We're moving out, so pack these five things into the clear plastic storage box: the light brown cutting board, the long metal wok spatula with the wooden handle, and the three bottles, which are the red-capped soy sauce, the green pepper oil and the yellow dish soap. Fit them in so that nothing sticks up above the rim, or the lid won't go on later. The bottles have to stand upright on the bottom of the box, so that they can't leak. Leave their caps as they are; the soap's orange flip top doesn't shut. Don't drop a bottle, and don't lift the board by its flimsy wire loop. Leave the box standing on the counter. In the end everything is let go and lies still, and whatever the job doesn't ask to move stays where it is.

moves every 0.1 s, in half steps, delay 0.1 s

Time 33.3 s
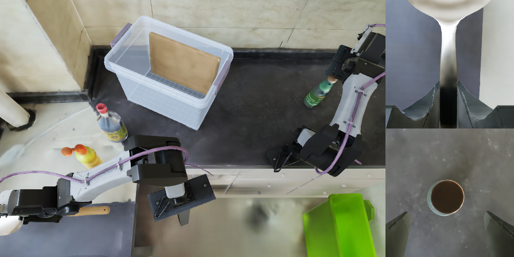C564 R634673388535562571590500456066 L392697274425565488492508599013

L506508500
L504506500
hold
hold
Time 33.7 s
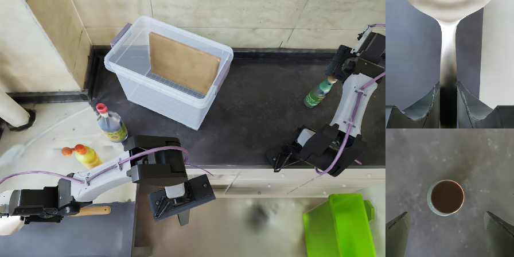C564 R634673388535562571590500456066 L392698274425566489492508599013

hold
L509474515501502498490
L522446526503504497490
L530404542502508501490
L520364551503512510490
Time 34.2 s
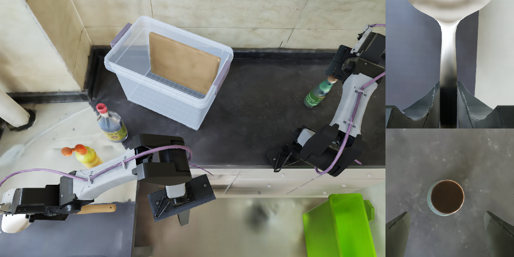C564 R634673388535562571590500456066 L398697276430571490494507600013

L513340557502514516490
L517338559504514517490
L528350565506514513490
L535360568507514509490
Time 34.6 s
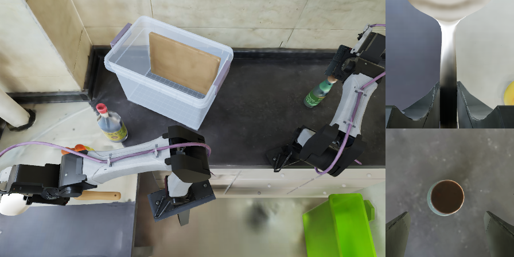C564 R634673388535562571590500456066 L405676285429570496500507600013

L538368576509516510490
L540372581509516510490
L537396580510514508490
L533416574508512507490
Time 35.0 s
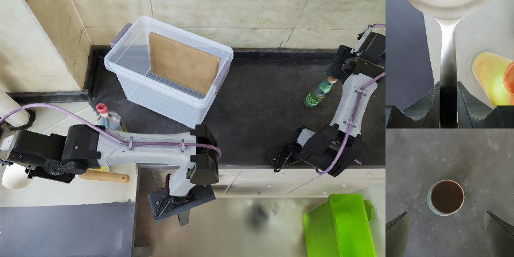C564 R634673388535562571590500456066 L414658297429570505510504599013

L530434568507510503490
L520450547506506502490
L518454546507504503490
L526456554506506502490
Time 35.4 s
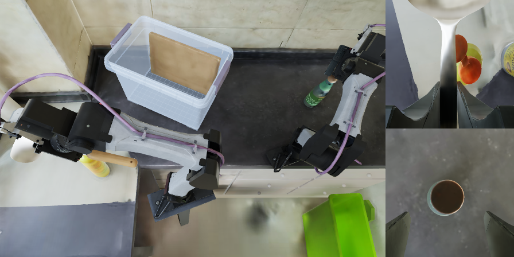C564 R634673388535562571590500456066 L421650307430570513518500598013

L535454568506510500490
L525456551507506503490
L525458549507504503490
L532464554507504499490
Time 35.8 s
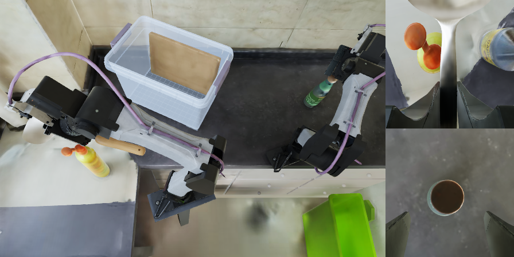C564 R634673388535562571590500456066 L427646317432571520525498597013

L539462568507508499490
L523466550506504500490
L523470550507504499490
L527476556504504495490
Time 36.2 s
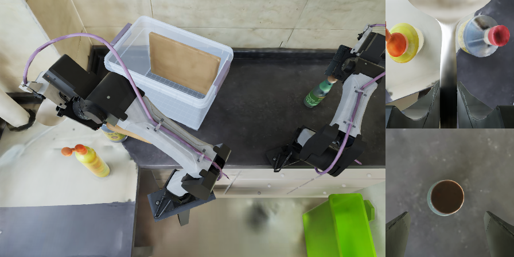C564 R634673388535562571590500456066 L434641326435571527532494594013

L536476571505508493490
L521480554504504495490
L522482552506502496490
L529480557504504495490
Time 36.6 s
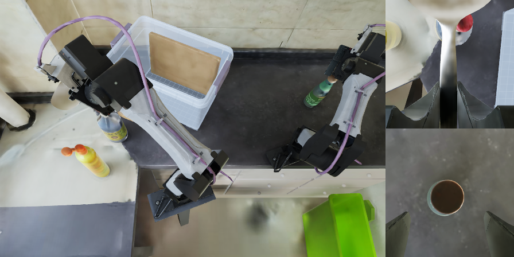C564 R634673388535562571590500456066 L441639335439572533539491592013

L539478570507508494490
L525482555504504495490
L525486555504502495490
L532486560504502495490
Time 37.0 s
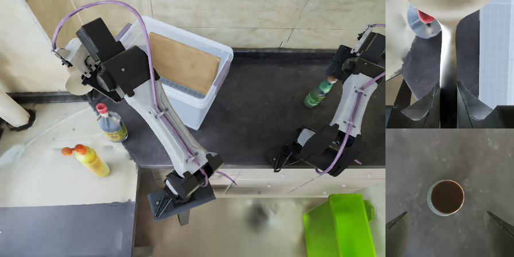C564 R634673388535562571590500456066 L449636344444573539545488588013

L541484570504506495490
L528486554504502495490
L527488556504502495490
L534490559502502494490
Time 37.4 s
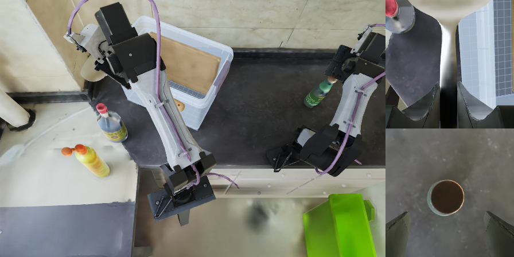C564 R634673388535562571590500456066 L456634353448573544550484585013

L544490572502506494490
L531494558
L531500558502500496490
L537502558502502496490
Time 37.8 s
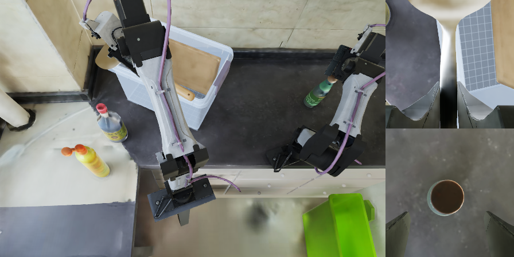C564 R634673388535562571590500456066 L464633361453574549555481581013

L548502569502504494490
L533502557
L531514556496500494490
L534524559494498493490
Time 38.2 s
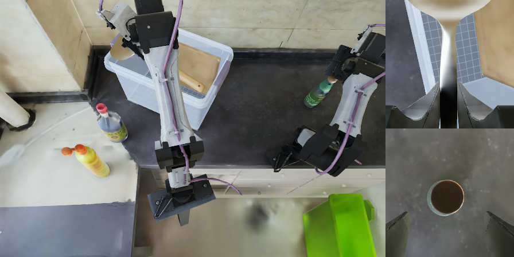C564 R634673388535562571590500456066 L472634370458575552558478578013

L541530564493500491490
L535548564487496488490
L525562560484494485490
L521564554484494485490
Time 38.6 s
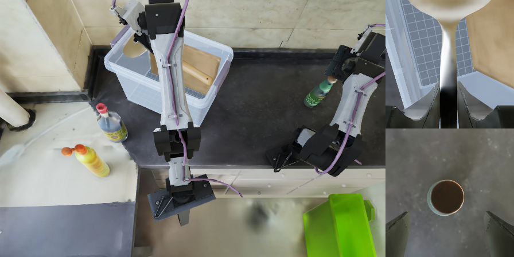C564 R634673388535562571590500456066 L478639378463579548558479579013

L513572548482492486490
L505582547480492485490
L498596547476490484490
L499582534479492487490
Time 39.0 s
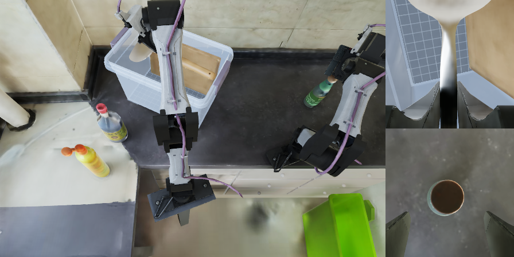C564 R634673388535562571590500456066 L480648385467585542554481582013

L493586527479492489490
L483588526479490489490
L481578520480490492490
L482594518476488490490
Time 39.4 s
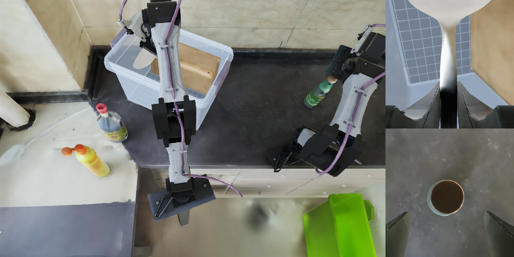C564 R634673388535562571590500456066 L479658389470589534551485585013

L484600517475488488490
L487580512480490490490
L488588508478494495490
L491596505478496500490
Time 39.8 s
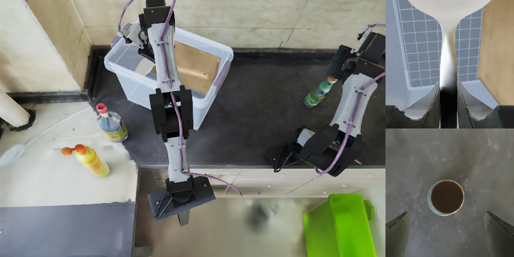C564 R634673388535562571590500456066 L476668391472593525546490588013

L493580501480498501490
L493588495478498506490
L491592494481498510490
L490576494483498510490
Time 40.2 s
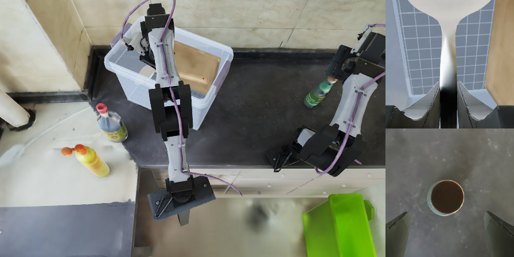C564 R634673388535562571590500456066 L475679392472594521546494589013

L493572486483498510490
L494566493488500513490
L496570488488500514490
L497552486488498513490
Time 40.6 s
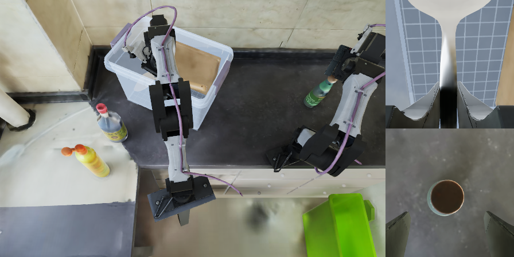C564 R634673388535562571590500456066 L475689392468593517546500589013

L496540488491498511490
L494532493495498513490
L495530491495498513490
L495526491495498511490
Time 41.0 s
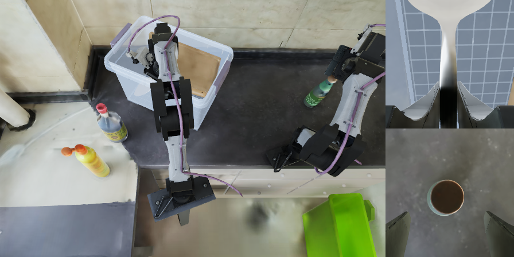C564 R634673388535562571590500456066 L475695391464592515546503589013

L495522491497498512490
L494520493497500512490
L496518490498500510490
L497516490497500507490
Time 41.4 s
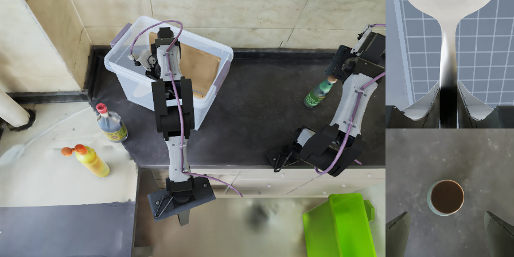C564 R634673388535562571590500456066 L475699391461591516546504589013

L498512488495498507490
L498510488494500504490
L497508490494498504490
L499508491494498504490
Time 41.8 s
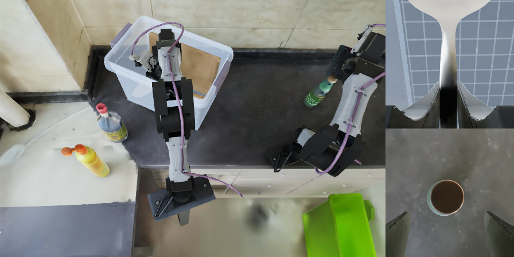C564 R634673388535562571590500456066 L475700391459590516546504589013

L499508491494498504490
L497508490494500504490
L497508490494500504490
L499506493
L500504496
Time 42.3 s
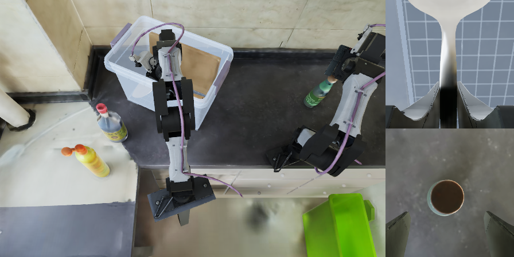C564 R634673388535562571590500456066 L475700390458590515545506589013

L498504499
L497504501
L499504502
L500504500
L500504500
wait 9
L499502502501500498526
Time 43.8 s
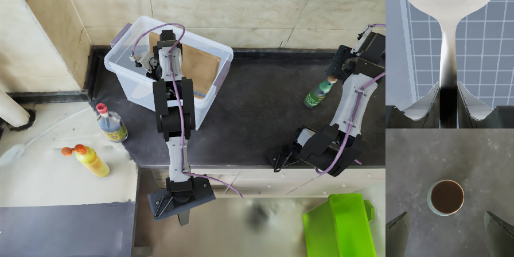C564 R634673388535562571590500456066 L475700390457589514545507589013

L500502500501500498526
L500502500501500498520
hold
hold
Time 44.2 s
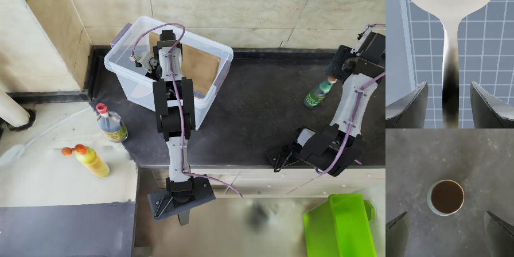C564 R634673388535562571590500456066 L475700390457589514545507589037

hold
hold
L509476495
L516450492
L516428498
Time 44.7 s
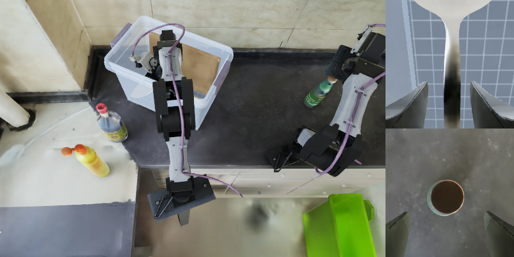C564 R634673388535562571590500456066 L475700388458590512545510589037

L518406520514500502500
L517384533523502507509
L513368538527504513509
L500342537535504521512
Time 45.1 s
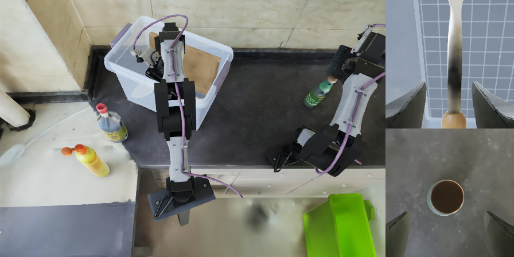C564 R634673388535562571590500456066 L478690388458590512547511588043

L487328527540502525507
L474324505540500529511
L464318488540500529508
L472362484531502524510
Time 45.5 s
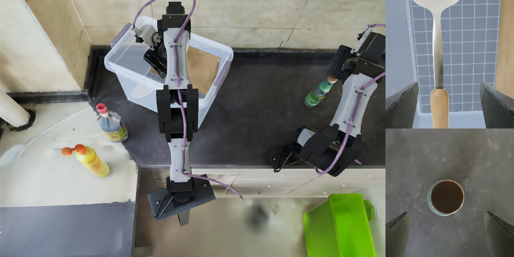C564 R634673388535562571590500456066 L477671392450583525547502588057

L466382471525502523506
L460396456520500521500
L449406440517496522506
L441410427516494519506
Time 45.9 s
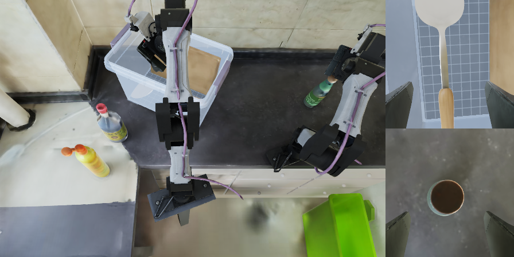C564 R634673388535562571590500456066 L474657388443575533548498588066

L447430429512494518500
L448458427507494516508
L448480427502494516508
L443488417498492514505
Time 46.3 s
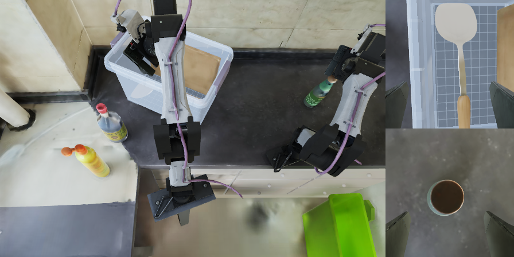C564 R634673388535562571590500456066 L466649378437569536545495589075

L458482433499494513500
L460484434501494513507
L457492431501492513507
L450498415499490513500
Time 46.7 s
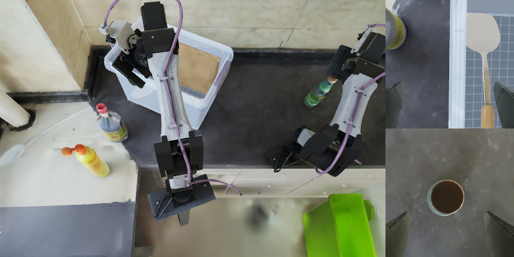C564 R634673388535562571590500456066 L459649369433566533541497591082

L462492433500494511500
L464494434499494513500
L463502431499492513500
L458510416497490514500
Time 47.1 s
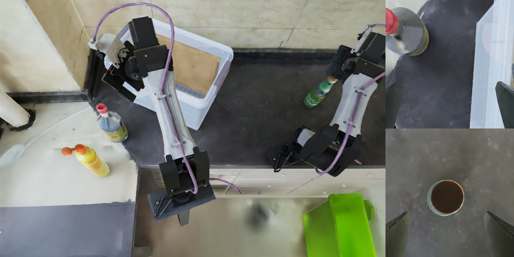C564 R634673388535562571590500456066 L452651359428563529536499593084

L471502434497494512500
L471502434497494512500
L467510433497492512500
L464518418495490511500
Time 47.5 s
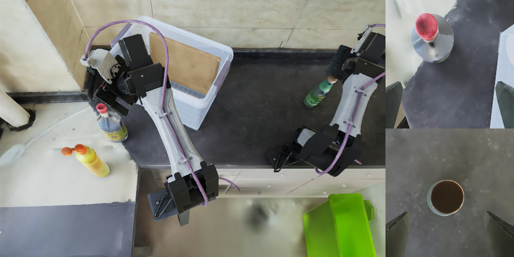C564 R634673388535562571590500456066 L446654349423560524530501595084

L477508439496496509500
L479508440498496510500
L476516436497494512500
L471524421495492511500
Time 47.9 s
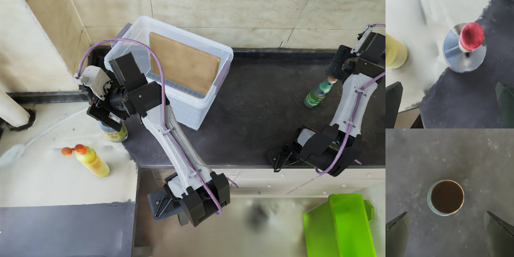C564 R634673388535562571590500456066 L441658338419556518523503597084

L482514443496496509500
L484514444494498509500
L481518445496496509500
L481522440494494509500
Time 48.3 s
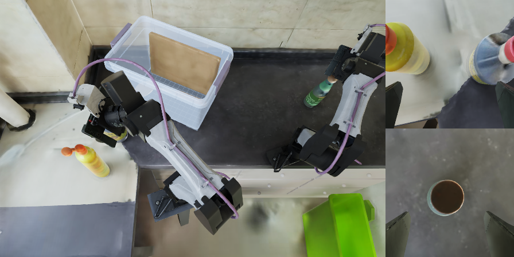C564 R634673388535562571590500456066 L436662328415551512516505599084

L487516452494498509500
L494508472496502505500
L496506477498502506500
L493504480500502506500
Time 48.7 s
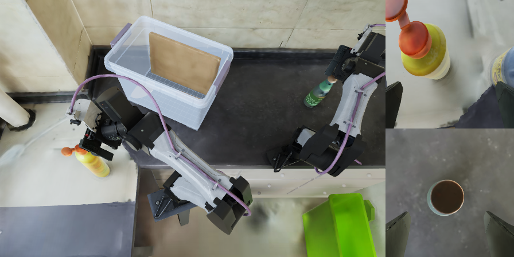C564 R634673388535562571590500456066 L433665320413549506511507599084

L495506476498500506500
L497504481
L498502484498502504500
L497502486500502504500
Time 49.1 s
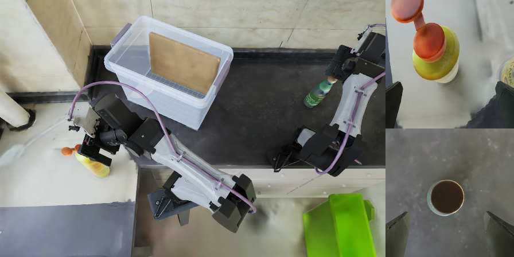C564 R634673388535562571590500456066 L431667317412547504509508599084

L497500486500500504500
L497502486
L497498490500502504500
L502496496
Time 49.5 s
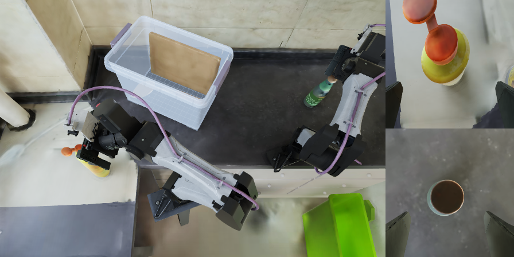C564 R634673388535562571590500456066 L430669315411546503507509599084

L503494499
L503492499
L503492499
L503492499
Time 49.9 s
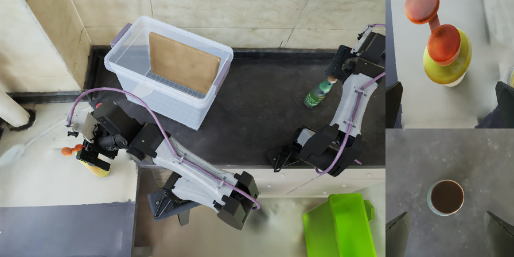C564 R634673388535562571590500456066 L430669314411546503508509599084

L503494499
hold
hold
hold
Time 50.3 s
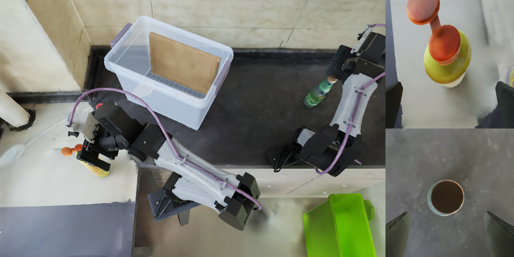C564 R634673388535562571590500456066 L430668314411545504509508599084

hold
L487518501
L475534503
L469552502
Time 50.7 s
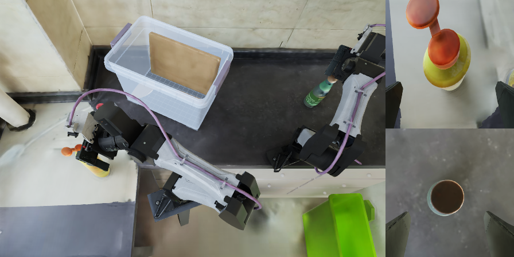C564 R634673388535562571590500456066 L429669314410543504508507599084

L466560504
L466562504499502493500
L468564504499502493500
L474554505500504494500
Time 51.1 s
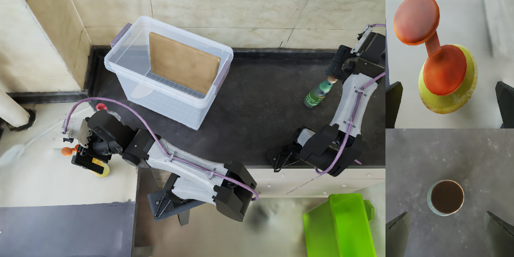C564 R634673388535562571590500456066 L422678314410543503507507599084

L479544504
L490528504
L496516505
L500508504
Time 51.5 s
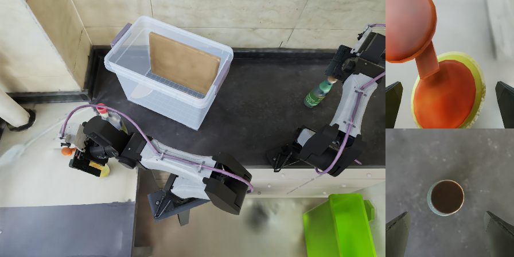C564 R634673388535562571590500456066 L419683315411545505508507599084

L499506502
L499506502
L499506502
L500504500
hold
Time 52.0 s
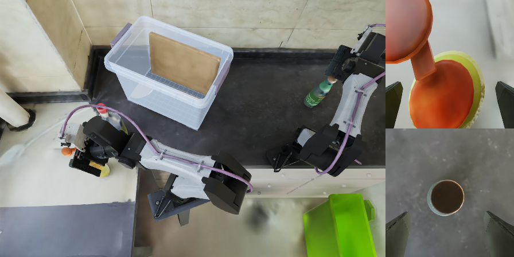C564 R634673388535562571590500456066 L419684315411545505509507599084

L500500500500500500460
L500500500500498500460
L500500500500498500460
L500500500500500500460
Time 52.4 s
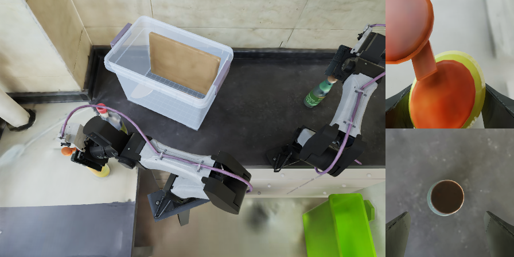C564 R634673388535562571590500456066 L419684315411545505509507599053

L500500500500498500460
L500500500500500500460
L500476500
L498452499
L497424501
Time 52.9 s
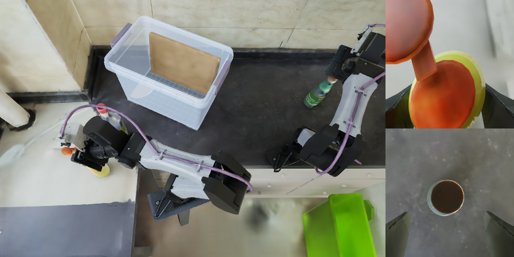C564 R634673388535562571590500456066 L420684315412547505509507599053

L492398503501500507490
L484400507505500515490
L479408509509500521490
L483428506508498518490
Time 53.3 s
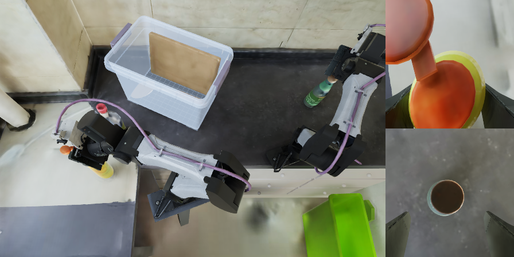C564 R634673388535562571590500456066 L421680314415552504510509599053

L485438505507500516490
L485438505507500516490
L485438505507500516490
L487446506505500515490
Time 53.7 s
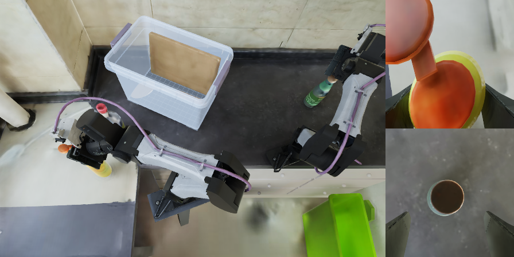C564 R634673388535562571590500456066 L420677314414550504509508599053

L492464503504500510490
L497480501501500507490
L498486499
L498488499
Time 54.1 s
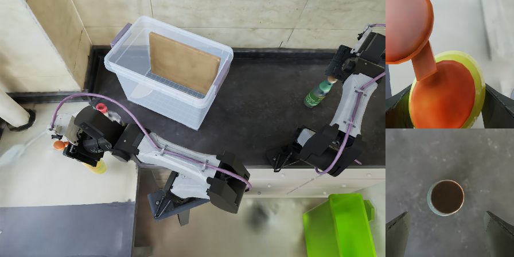C564 R634673388535562571590500456066 L419673315412547505509507599053

L498492499
hold
hold
hold
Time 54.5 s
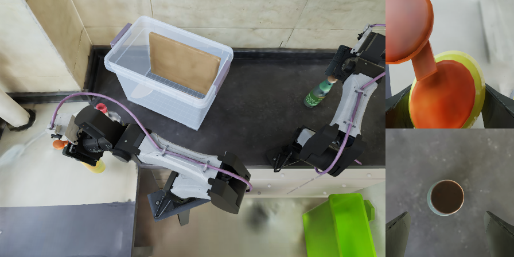C564 R634673388535562571590500456066 L419672315411545505509507599053

R503514508504500500500 L513476512500506500490
R507528516510500497500 L528454527498514499490
R503534510505500498500 L524456525500512500490
R500540504502500501500 L526450532501516503490
R503534508504500500500 L534454533499518497490
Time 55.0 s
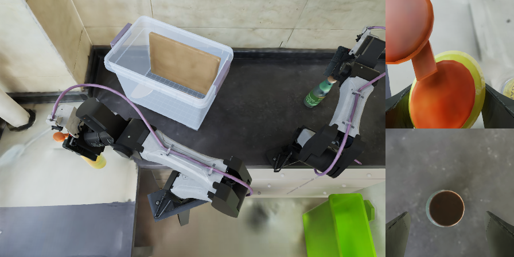C564 R635676390536558573590500456066 L422665318411544510514507599053

R503536510507500499500 L542448541497524497490
R500532504 L530456534500518500490
R499528502502500501500 L530454534500520500490
R498524504504500502500 L538458535499522497490
